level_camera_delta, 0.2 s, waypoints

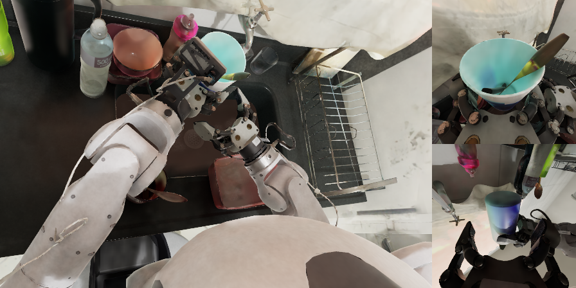R 238 510 264, -72 -3 69, -69 13 -71, 121. L 200 438 303, 58 3 81, 81 4 -58, 103. Camera 720, 41 86 29, 90 -43 0

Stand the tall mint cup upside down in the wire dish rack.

R472495527500500501500 L500500500500500500459
